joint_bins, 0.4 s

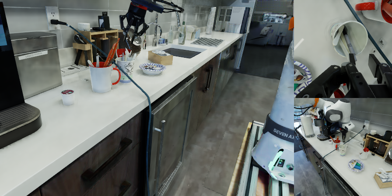R joints 2 12 -17 -103 22 122 18, 650 -99 197, 19 22 -96, 66 69 29, 30. Camera 95 642 331, 47 -78 -41, -85 -53 5

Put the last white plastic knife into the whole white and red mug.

123 120 125 114 138 135 127 86
